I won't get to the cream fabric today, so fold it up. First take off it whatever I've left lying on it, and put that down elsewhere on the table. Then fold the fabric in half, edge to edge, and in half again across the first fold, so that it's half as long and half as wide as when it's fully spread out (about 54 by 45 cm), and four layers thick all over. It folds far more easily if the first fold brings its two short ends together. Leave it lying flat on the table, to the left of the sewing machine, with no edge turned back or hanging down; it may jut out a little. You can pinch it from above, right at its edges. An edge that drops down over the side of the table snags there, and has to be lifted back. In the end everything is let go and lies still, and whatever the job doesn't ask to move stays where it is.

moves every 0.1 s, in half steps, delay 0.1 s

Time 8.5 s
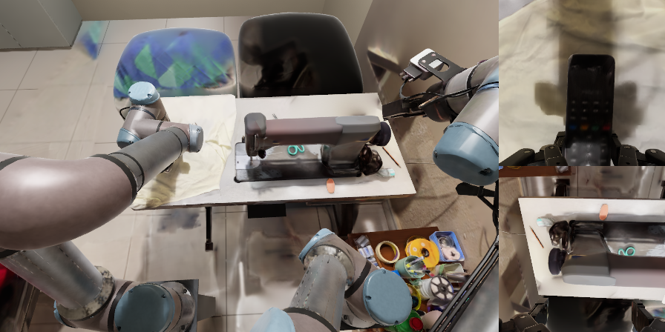C562 R587618351499587549400502494088 L424710383500600505403499523049

L532478469504512501490
L531480467504512501490
L531480467506512501490
L526482472504510501490
L526482472504512501490
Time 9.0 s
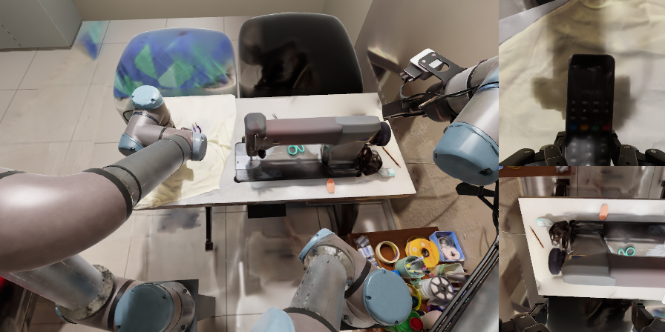C562 R587618351499587549400502494088 L429708378500600507404498529049

L528482472504512501490
L530480469504512501490
L532480469504512501490
L531480467504512501490
L531480467504512501490
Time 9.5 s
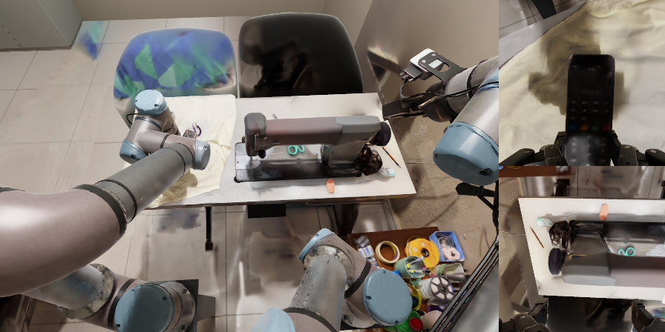C562 R587618351499587549400502494088 L433705374499600508406497534049

L531480467504512501490
L526482472504512501490
L526482472504512501490
L528482472504512501490
L530482469504512501490
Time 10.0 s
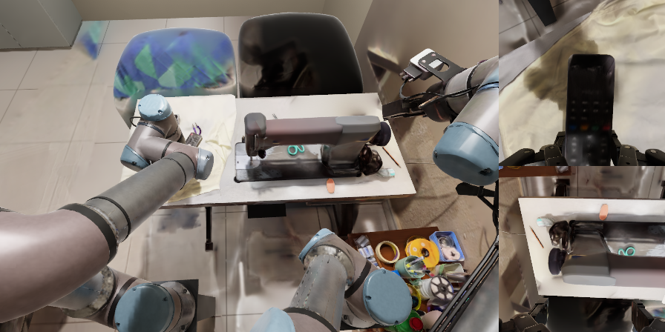C562 R587618351499587549400502494088 L438703369499599510408495540049

L532480469504512501490
L531480467504512501490
L531480467504512501490
L531480465504512501490
L526484472504510501490
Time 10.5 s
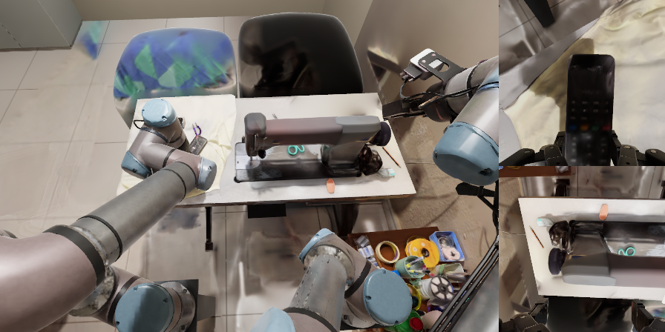C562 R587618351499587549400502494088 L442700364499599513411494545049

L526484472504510501490
L526484472504510501490
L528482470505512503490
L529482467505512503490
L531482465505512503490
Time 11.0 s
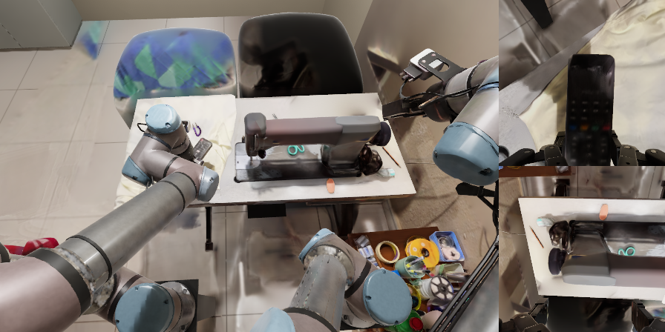C562 R587618351499587549400502494088 L446698359499599515414492550049

L531482465504512501490
L531480465504512501490
L526484472502510502490
L526484472502510502490
L528484470502510502490
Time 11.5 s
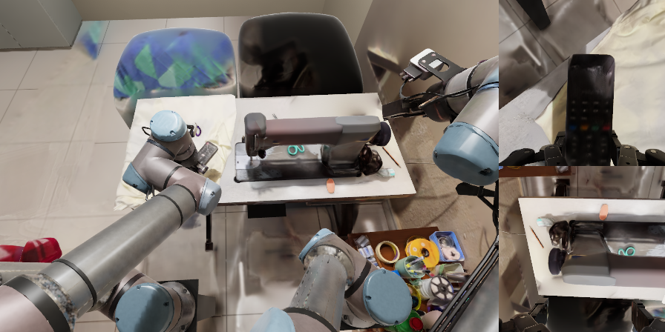C562 R587618351499587549400502494088 L451695355499599517417490555049

L530482469505512503490
L531482467505512503490
L531482467505512503490
L531482465505512503490
L531480465505512503490
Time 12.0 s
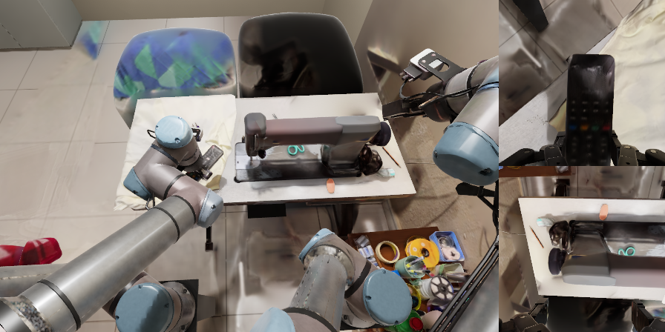C562 R587618351499587549400502494088 L455693350499598518421488560049

L526484470502510502490
L526484472502510502490
L528486472502512502490
L532486471505512503490
L534486471505514503490
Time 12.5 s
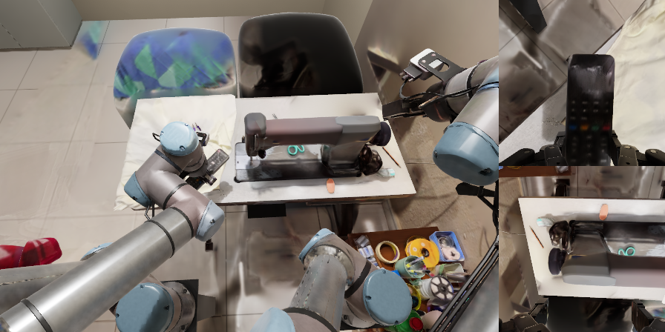C562 R587618351499587549400502494088 L460691345499598520425486564049

L536486470505514503490
L536486470505514503490
L536486470505514503490
L530488473503512504490
L533494479503512504490
